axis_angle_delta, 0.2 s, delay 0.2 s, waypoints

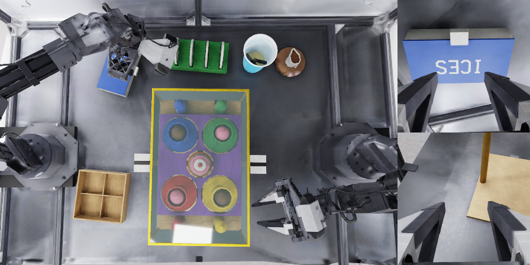R -150 -158 137, -25 89 -38, 96 27 0, 40. L 258 181 154, 4 16 -99, -96 29 1, 44. Camera -2 -7 865, 9 1 -100, 0 -100 -1

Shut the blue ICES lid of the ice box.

done
